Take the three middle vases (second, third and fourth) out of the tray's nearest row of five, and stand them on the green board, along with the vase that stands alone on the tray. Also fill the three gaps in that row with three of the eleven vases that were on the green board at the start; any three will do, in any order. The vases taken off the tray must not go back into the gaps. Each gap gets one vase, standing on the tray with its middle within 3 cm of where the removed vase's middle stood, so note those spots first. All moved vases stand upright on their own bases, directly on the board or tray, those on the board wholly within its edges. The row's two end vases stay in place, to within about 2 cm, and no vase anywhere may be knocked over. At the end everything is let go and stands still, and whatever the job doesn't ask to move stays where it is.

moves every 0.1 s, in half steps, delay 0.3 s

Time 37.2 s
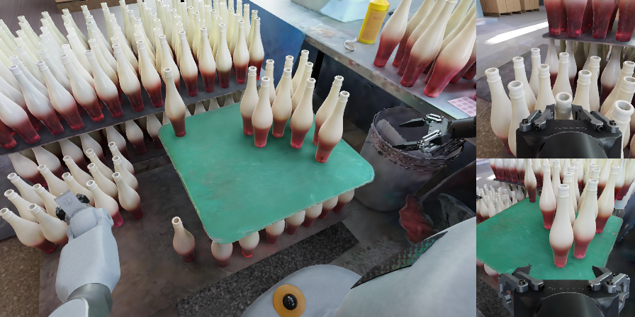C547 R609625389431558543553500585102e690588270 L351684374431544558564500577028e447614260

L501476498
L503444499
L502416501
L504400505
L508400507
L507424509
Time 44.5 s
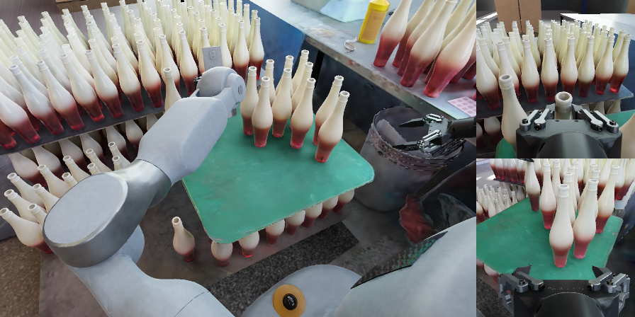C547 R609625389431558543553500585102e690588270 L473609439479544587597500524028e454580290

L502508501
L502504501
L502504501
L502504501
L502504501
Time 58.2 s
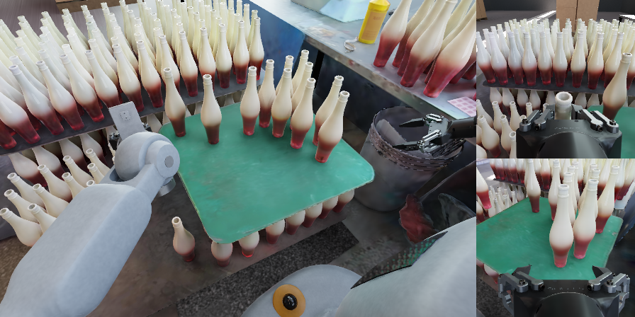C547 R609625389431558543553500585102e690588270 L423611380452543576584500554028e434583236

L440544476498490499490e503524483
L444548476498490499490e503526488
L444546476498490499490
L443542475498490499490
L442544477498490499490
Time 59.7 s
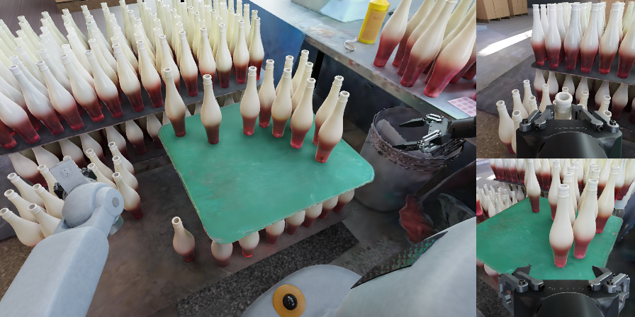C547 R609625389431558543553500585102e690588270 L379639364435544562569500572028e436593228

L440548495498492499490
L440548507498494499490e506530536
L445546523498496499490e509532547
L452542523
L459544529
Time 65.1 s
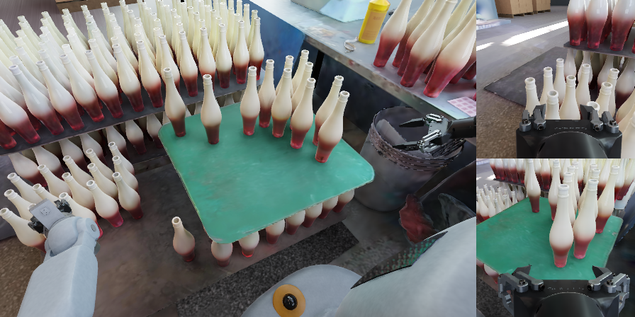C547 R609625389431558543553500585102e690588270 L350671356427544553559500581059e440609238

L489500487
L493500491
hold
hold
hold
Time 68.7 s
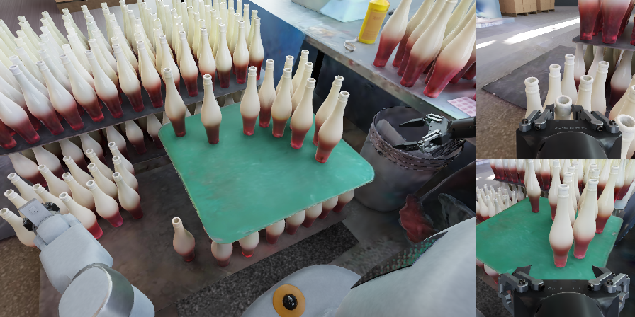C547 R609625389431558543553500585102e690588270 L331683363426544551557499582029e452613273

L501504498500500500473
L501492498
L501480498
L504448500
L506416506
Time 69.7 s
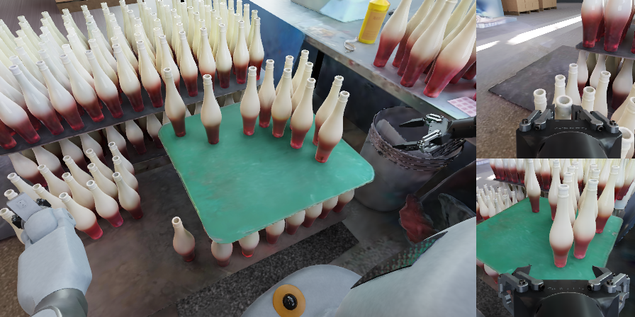C547 R609625389431558543553500585102e690588270 L332671360426546549556501583028e443609257

L496474507
L494478506
L494480506
L494480506
L494480506
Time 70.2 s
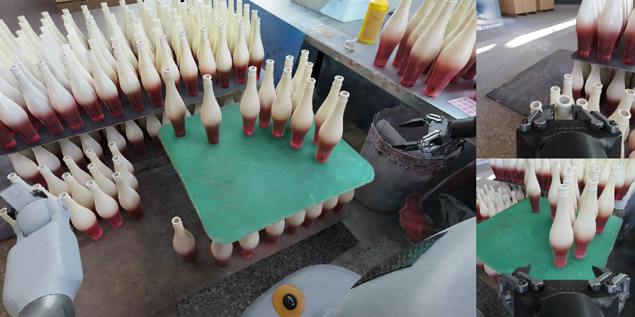C547 R609625389431558543553500585102e690588270 L334664361426545551557500582028e441606253

L495484504
L497490501
L497496501
L499496502
hold
hold
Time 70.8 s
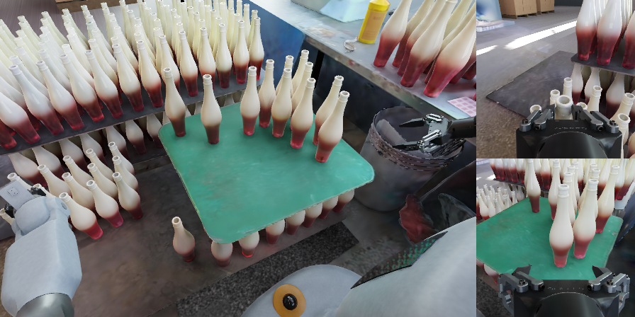C547 R609625389431558543553500585102e690588270 L333662362426544551557500582028e441605252

hold
L507490492
L512480484
L528460465498498499490
L543446455
L560430468
L572428480
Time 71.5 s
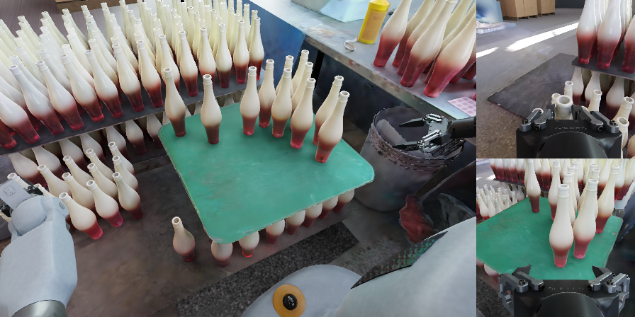C547 R609625389431558543553500585102e690588270 L334657359425544550556500583028e440604248

L581430497500508500490
L584432508500510500490e501496454
L585434522502512501490e503500472
L584438531503512499490
L576454533500510500490
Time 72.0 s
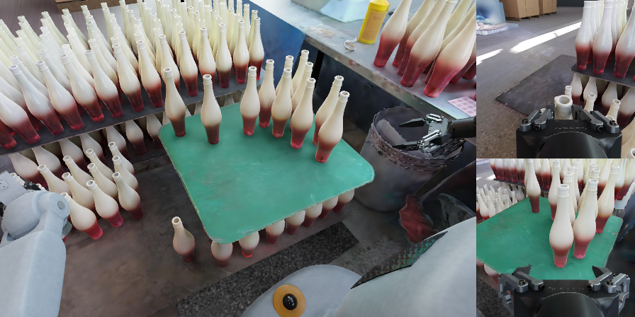C547 R609625389431558543553500585102e690588270 L348640351426544550556501583028e437598230

L562458537500510500490
L554466534500510500490
L553468536500510500490
L554470539500510500490
L553470540500510500490
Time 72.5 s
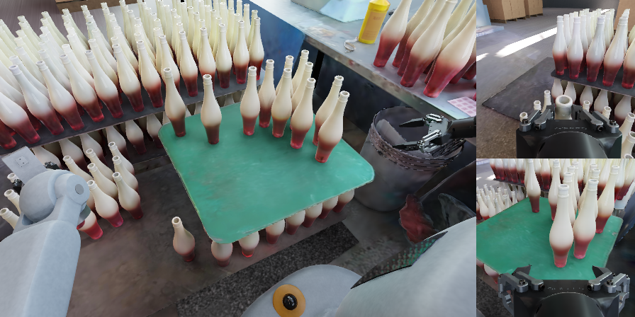C547 R609625389431558543553500585102e690588270 L366627358430544557563500578028e437597227

L553470540500510500490
L553470540500510500490
L552470538500510500490
L552470538500508500490
L553468540500508500490
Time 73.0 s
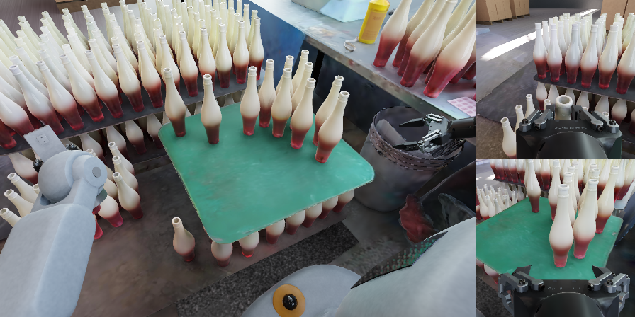C547 R609625389431558543553500585102e690588270 L379620368435544562569500572028e436596232

L555470541500510500490
L552470538500510500490
L552470538500510500490
L551470539500510500490e498478527
L553472540500510500490e497474528
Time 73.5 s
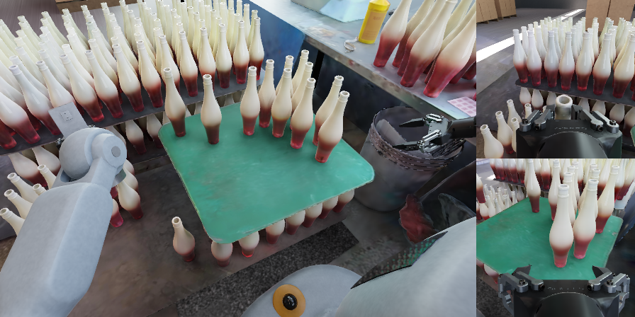C547 R609625389431558543553500585102e690588270 L392612378441544567575500566028e436595239

L551472539501510503490
L552478538499510502490
L553482540497510501490
L554482543500510500490
L550484541500508500490e501472533
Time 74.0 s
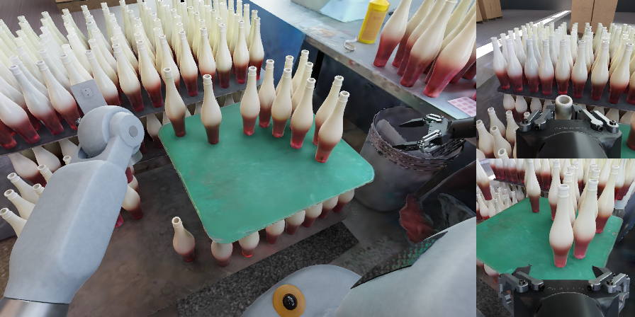C547 R609625389431558543553500585102e690588270 L405605388446544572580499560028e436591246

L550490541497508501490e503468534
L551486544498510503490
L549492543499510502490
L551498544500510500490
L550498546500508500490e510478538
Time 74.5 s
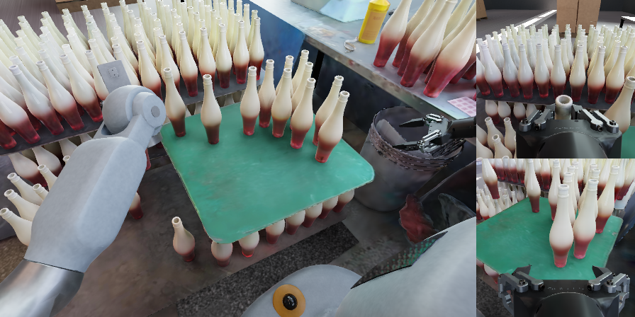C547 R609625389431558543553500585102e690588270 L419600399453544576585499553028e437587255

L550498546497508501490e511472537
L549498547499510502490
L549504547500510500490
L545510545497508501490
L547510546497508501490e517482538
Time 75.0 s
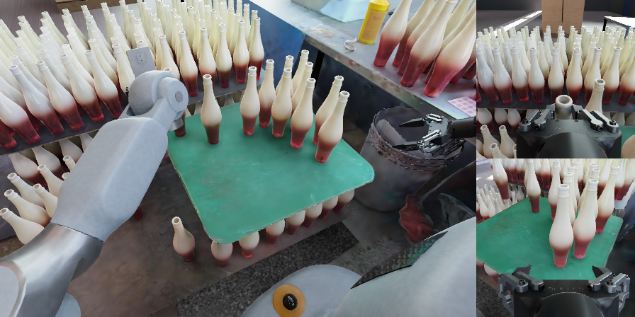C547 R609625389431558543553500585102e690588270 L433598410459543580589499545028e440583265

L547510546500510500490e516480535
L542510543499510502490
L528526531
L517534519
L512538512498502499490
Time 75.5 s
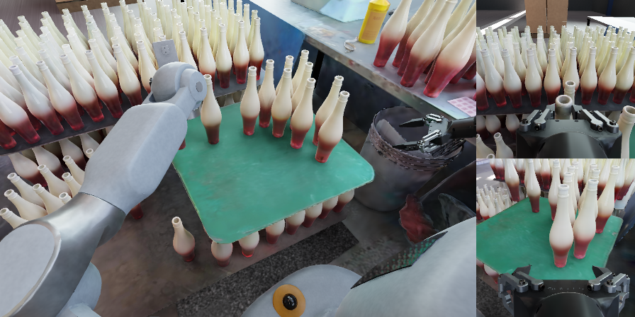C547 R609625389431558543553500585102e690588270 L446600422467544584593499537028e444581274

L508536510e502496504
L507528509e502492504
L506516506499502502490
L502512504
L497514501
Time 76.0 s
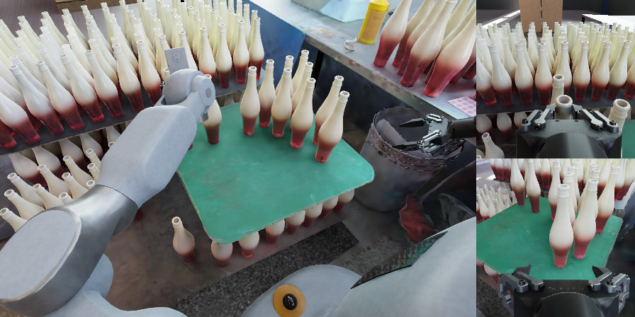C547 R609625389431558543553500585102e690588270 L450606427469544584594499535028e446581278

L498522499
L498526499
L498524499
L498516499e498494499
L498510499e500492500
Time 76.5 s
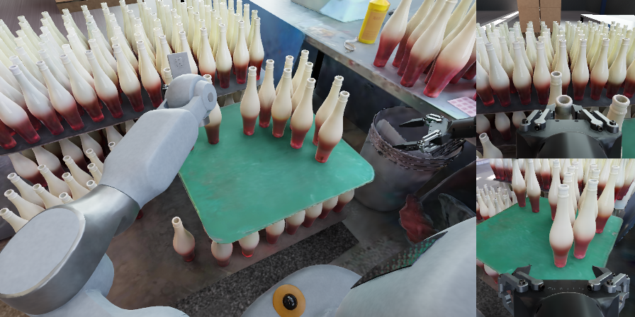C547 R609625389431558543553500585102e690588270 L451608428469543585594500534028e446581278

L498506499
L498506499
L498506499
L498506499
L498506499
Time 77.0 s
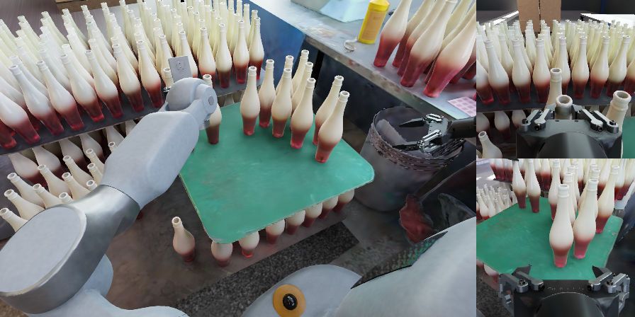C547 R609625389431558543553500585102e690588270 L451610428469543585594500534028e446581278

L498506499
L501506498
L501506498
L501504498
L500504500
L500504500
L501504498
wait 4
L500502500500500500533
L500502500500500500533
L500502500500500500528
L500498500500500500510
hold
L499496502
hold
hold
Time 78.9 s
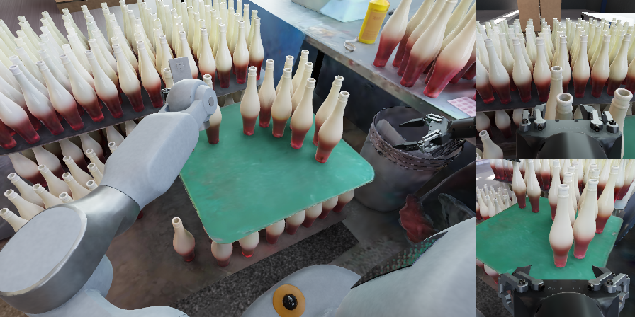C547 R609625389431558543553500585102e690588270 L451611427469544584594500534059e446581278

L505484491
L507472483
L516444470
L524426456502502501500
L550434474502510501500
L568458496502516501500
L550484502500512500500
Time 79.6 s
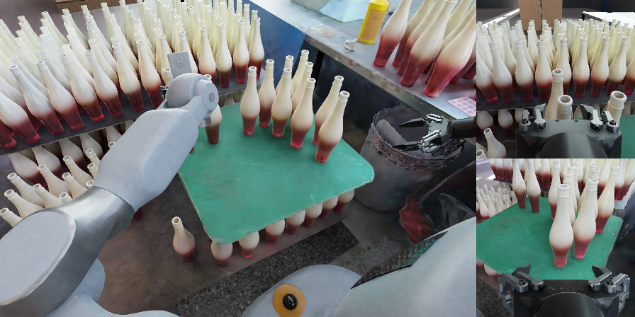C547 R609625389431558543553500585102e690588270 L452605422469545584594500535059e445579276

L549494511501514498500
L561498519501518498500e506482510
L568500522500518500500e509478517
L565500520501518503500
L567502521502518501500
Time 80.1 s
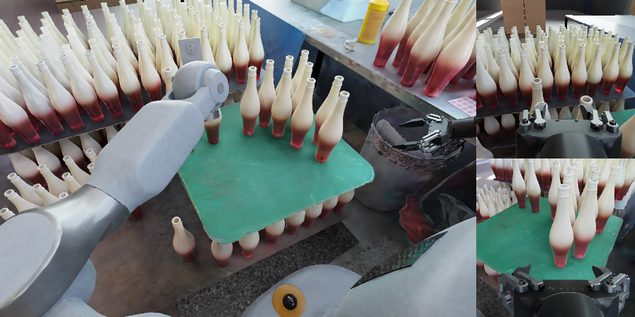C547 R609625389431558543553500585102e690588270 L466598422480544587597499523059e444575274

L564504521500518500500
L566504522499518502500
L564502521499518502500
L565502520500518500500e516480524
L556502519500514500500e516476521
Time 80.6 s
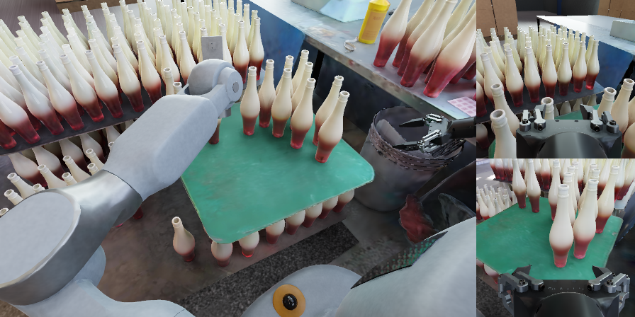C547 R609625389431558543553500585102e690588270 L484598427495543590600500506059e447573279

L544502516499512502500
L539500513500510500500
L526502511500508500500
L523502509500508500500
L517502507e508478507
